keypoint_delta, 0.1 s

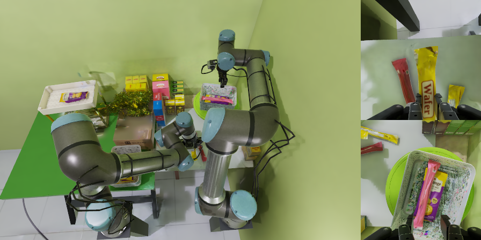R 226 814 812, 8 100 0, -8 0 100, 44. L 49 1007 492, 16 99 4, -99 16 -1, 21. Camera 1098, -2 83 56, 100 2 0

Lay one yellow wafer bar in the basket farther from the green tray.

R500501500501501495500501504 L491496500496502500505500500
